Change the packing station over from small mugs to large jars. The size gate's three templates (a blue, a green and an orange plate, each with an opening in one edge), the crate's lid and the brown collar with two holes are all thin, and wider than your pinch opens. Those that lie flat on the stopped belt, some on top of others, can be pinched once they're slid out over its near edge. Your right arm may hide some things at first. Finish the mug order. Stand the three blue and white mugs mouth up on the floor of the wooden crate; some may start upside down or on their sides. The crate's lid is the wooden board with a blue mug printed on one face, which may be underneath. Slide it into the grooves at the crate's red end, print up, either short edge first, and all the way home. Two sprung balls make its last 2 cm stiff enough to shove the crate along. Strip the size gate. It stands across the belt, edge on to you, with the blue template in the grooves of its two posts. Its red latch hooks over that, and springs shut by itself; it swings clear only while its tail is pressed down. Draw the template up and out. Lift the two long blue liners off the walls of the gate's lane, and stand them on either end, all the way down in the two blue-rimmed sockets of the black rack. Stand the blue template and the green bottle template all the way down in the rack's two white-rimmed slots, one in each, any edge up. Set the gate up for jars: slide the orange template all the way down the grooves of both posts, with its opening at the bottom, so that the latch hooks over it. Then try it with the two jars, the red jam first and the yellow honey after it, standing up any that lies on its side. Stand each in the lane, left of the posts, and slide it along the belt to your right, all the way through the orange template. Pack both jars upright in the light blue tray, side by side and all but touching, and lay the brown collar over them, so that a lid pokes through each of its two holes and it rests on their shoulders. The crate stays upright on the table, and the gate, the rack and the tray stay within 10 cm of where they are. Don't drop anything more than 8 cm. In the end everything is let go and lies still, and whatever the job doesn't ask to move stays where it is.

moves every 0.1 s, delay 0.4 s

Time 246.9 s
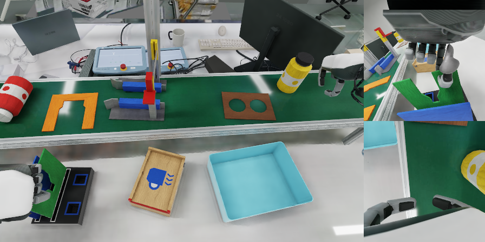C556 R627626373500600500494500600022 L401655291492596527600507504002

L500503498503500500500
L500503497
L500504497503500500500
L500504497503501500500
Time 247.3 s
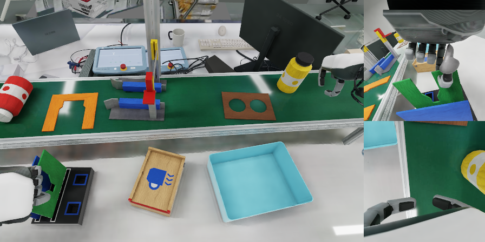C556 R627626373500600500494500600022 L401656291492595529600507505002

L500504497503501500500
L500503498
L500503498
L500502499
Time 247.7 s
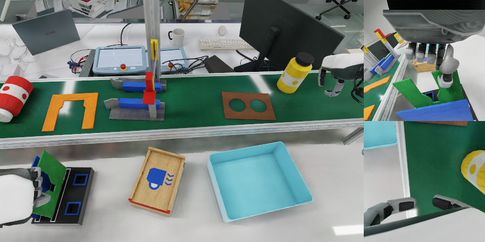C556 R627626373500600500494500600022 L401657290492595531600507505003

hold
hold
hold
L500502499
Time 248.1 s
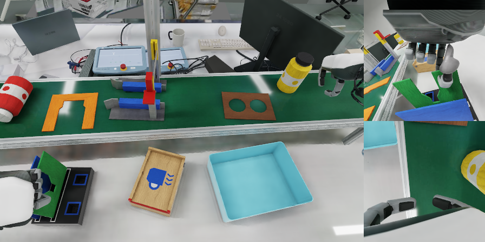C556 R627626373500600500494500600022 L401657290492594533600506504003

L500503499
L499505500
L499506500
L500506500
L500506500
L500507500
